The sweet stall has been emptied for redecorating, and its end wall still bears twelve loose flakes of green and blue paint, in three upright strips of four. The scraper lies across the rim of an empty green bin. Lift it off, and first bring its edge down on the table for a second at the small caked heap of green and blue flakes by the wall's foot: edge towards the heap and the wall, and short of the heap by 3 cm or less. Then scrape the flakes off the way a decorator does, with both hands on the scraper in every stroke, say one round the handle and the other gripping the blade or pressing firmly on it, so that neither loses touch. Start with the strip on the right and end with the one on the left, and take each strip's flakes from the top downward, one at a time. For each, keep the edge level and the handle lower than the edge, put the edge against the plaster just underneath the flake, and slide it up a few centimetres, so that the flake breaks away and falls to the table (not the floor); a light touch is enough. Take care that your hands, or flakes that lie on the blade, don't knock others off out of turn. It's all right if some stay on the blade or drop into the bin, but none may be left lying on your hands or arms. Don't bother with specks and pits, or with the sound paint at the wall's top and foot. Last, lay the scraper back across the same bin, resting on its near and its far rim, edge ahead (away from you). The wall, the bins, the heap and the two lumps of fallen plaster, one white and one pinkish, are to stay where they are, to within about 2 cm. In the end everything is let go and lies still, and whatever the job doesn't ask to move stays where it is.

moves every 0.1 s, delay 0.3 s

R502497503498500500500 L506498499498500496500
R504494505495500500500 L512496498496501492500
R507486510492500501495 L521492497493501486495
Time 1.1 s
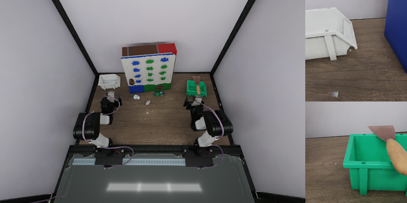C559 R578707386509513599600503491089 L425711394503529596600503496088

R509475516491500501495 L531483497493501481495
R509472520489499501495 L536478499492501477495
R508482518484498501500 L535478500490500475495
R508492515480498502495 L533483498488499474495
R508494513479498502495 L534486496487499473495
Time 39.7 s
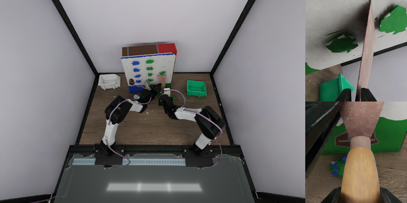C559 R521706391489544589599504511028 L517695410560498580525406479007

R501465498 L502466497
R500461498502499502490 L502461496
R500463498503498502490 L501463496
R499468498503498502490 L500468496
R500477491503498502490 L500477490
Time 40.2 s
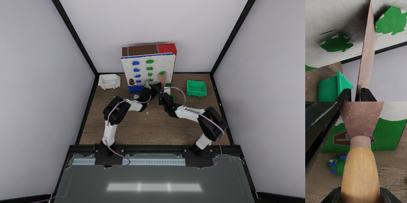C559 R521702390490547588599502510028 L517692410561501579526405482008

R501485485502498502490 L500486484
R503499478500498501490 L502501479498500501500
R504513473497498501490 L503517475496500501500
R504528476495498500490 L502534478493500502500
R503535481493498500490 L502542484492500502500
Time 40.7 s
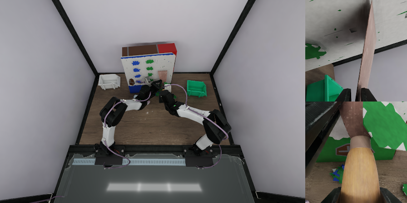C559 R522694390490545589599503510028 L518684409561498579524405479008

R503536487493498500490 L502543490492500501500
R505540489493498499490 L503548492492501500500
R504544490492498499490 L502552494491500500500
R502542491492498500490 L500550494491500501500
R501536492493497500490 L499544495492500501500
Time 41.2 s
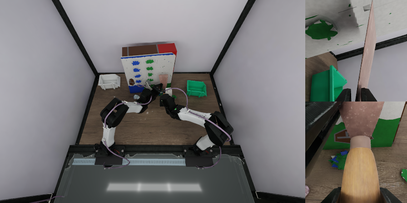C559 R523700385490548587600503509028 L519690404562502579524404483008

R500530494494497500490 L498536496493499501500
R500526496495497500490 L497532498494499501500
R500524496495497501490 L497529498494499502500
R500520496496497501490 L498525498495500502500
R500517498497498501490 L498521499496501502500
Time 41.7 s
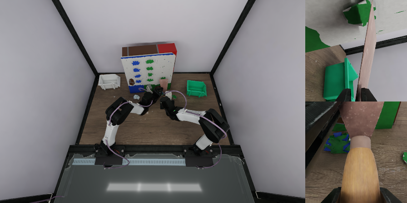C559 R524711384492554584600502508028 L520702404562506578523403489008

R501516499497498501490 L498520501496501501500
R501515500497498501490 L499519501496501501500
R501512501498498501490 L501516501497502501500
R501509502 L501513502498502501500
R501507502 L501509502
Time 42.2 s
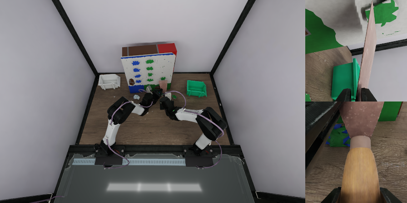C559 R524715385491557582600503509028 L520707405561509579523403493008

R501505501 L501508501
R501504500 L501506500
R501503500 L501506499
R501503499 L501506499
R501503499 L501506499
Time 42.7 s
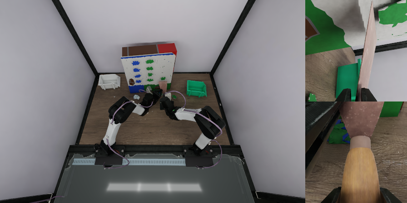C559 R524717385490558581599503510028 L520709405560510579524403494008

R501503499 L501506499
R501504499 L501506498
R501504498 L501506498
R501503498 L500506498
R501502498 L500505498
R501502498 L500505498
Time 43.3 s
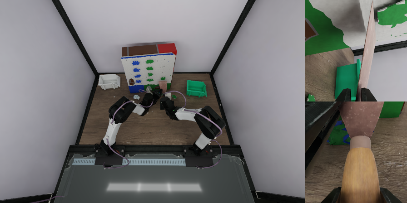C559 R524717386489557581599504510028 L520709406561509579523403493008

R501502498 L500505498
R501502498 L500505499
R501502499 L500504499
R500501499 L500504499
L499504499
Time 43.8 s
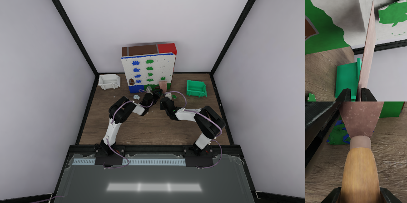C559 R524718386489557581599505510028 L520709406561509579523403493008

L500504499
L500504499
L500504499
L499504499
L499504499
L499503499
L499502499
L499502500
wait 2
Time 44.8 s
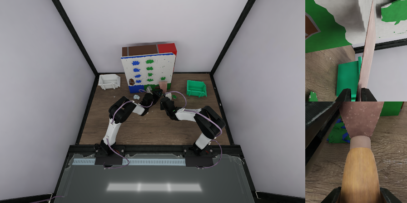C559 R524718385489557581599504510028 L520710405562510578523403494008

hold
R497500504499500500490 L497501505
R495500509 L495502509
R495500512 L495501513
R495498515 L495499516
R497492513 L498492513
R499486511 L500485511
R499479508 L501477508
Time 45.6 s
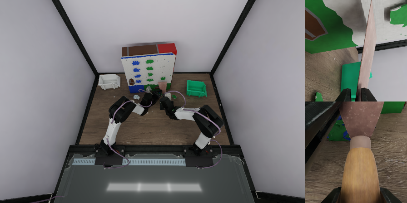C559 R523720386489559580599503511028 L519712406562512578524403496007

R500473506 L501471506
R499465505502501502490 L501463505
R499458505504501503490 L501454504504499499500
R499451505505502504490 L501447504505499498500
R499450504506502505490 L501445504505499498500
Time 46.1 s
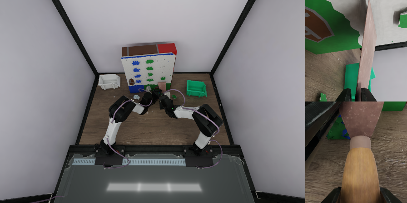C559 R523720387490562578599501512028 L519714407562515577525403498007

R498455504505502505490 L501450503505499498500
R498461504505502505490 L501455503505499499500
R499468497505502505490 L502463497505499499500
R499473491505502505490 L503468491505499499500
R492468486506502505490 L496462485506498499500
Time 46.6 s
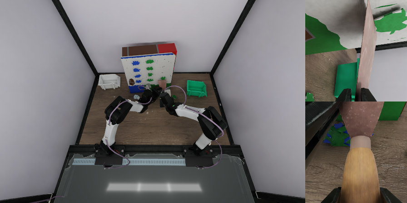C559 R523712387490563577599501512028 L519705407562515577525403499007

R485464482507501505490 L486458482507498499500
R475459486508501506490 L476453485508497500500
R470455493509502506490 L472447491510498500500
R467451499509502506490 L469444496511498499500
R464450501509502506490 L468443498511499499500
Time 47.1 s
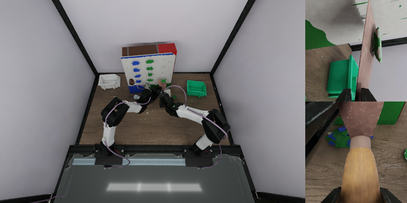C559 R522706383491561579599500512028 L517699403563514577525403497007

R462454501509502506490 L467447498510499500500
R463459501508502506490 L467452497509499501500
R464463500507501506490 L470457496508500502500
R466465500506501506490 L472459496508500502500
R471470502505501506490 L477464499507500501500
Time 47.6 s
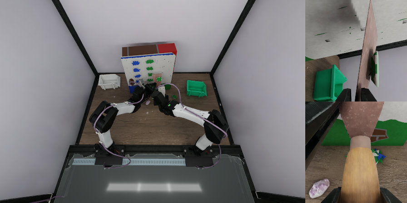C559 R511691382490553584599499512028 L506682402562506578524403489007

R475475504504501505490 L481470501506500501500
R481481505503501505490 L487477502505500501500
R485484505503501505490 L491480503504500501500
R487485504503501506490 L494480502504501501500
R489485504503501506490 L496480502505501501500
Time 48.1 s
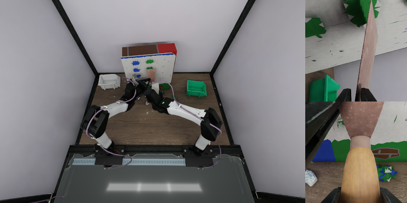C559 R501682383490548587599499512028 L496672403561502579525404484007

R490484504503501506490 L497479502505501501500
R491484503503501506490 L498479501505500501500
R492485503503501506490 L499479500505500501500
R493485502503501506490 L500479500505500501500
R493485502503501506490 L500479500505500501500
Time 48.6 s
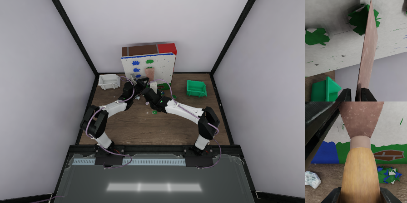C559 R499682384490549587599499512028 L494672404561503579525404484007

R493485502503501506490 L500479500505500501500
R493486502503501505490 L500481500505500500500
R494490501502500504490 L500486499504500500500
R495495500502500503490 L500492499
R497499500 L500496500
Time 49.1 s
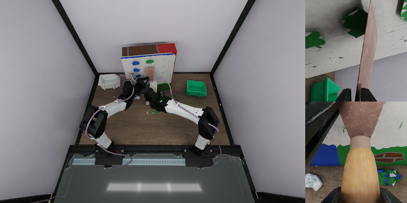C559 R498680385489548587599500512028 L493670404561502579526405483007

R497500500 L501497500
R498500500
R498501500
R499502500
R499502500
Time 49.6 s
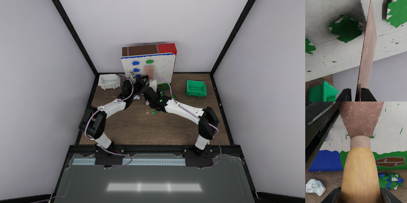C559 R497677385489545588599502511028 L493667404561500579526406480007

R499502500
R499502500
R499502500
R499502500
R500502499
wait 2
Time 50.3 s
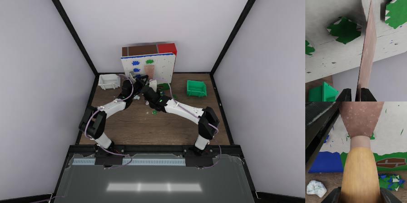C559 R497677385489545589599503511028 L493667404561500579526406480007

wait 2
R500501503 L500501503
R500501508 L500501508
R499501511 L500501511
R499501514 L500501514
R499498512 L500498512
R499494509 L499494509
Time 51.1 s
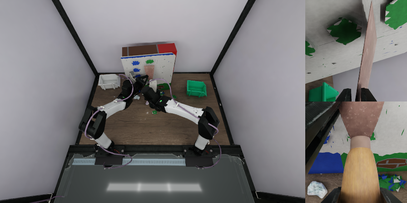C559 R497677386489544589599504511028 L493666405560500580526406480007

R500486505 L499486505
R501481502 L500482503
R500477501 L500477501
R500472501 L499471501
R499470500 L499469500
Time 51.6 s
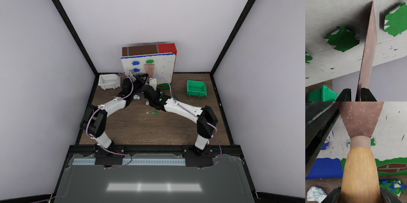C559 R497676388489544589599504510028 L493665407561500579526406480008

R498470500 L498469500
R498474500 L498473500
R498478500 L498477499
R499486493 L499485492
R500491486 L500491486
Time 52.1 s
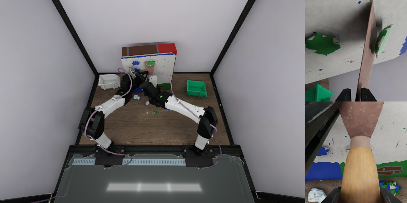C559 R497669388490545589600503509028 L493658407562501579526405481008

R501507481 L501507481
R503519477 L502519477
R504532480498499498490 L504532480
R504535488 L504536488
R503534494 L503534494
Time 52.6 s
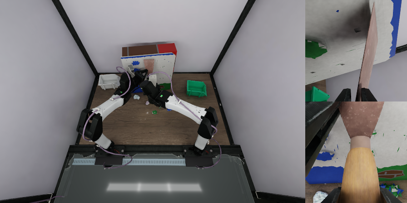C559 R496666386489543590599505510028 L492655405560501580526405481008

R504533497 L504533497502501498500
R506534499 L505534498503502498500
R505533499 L504533499502502498500
R503529500 L503529500502501498500
R502520501499499497490 L501520500
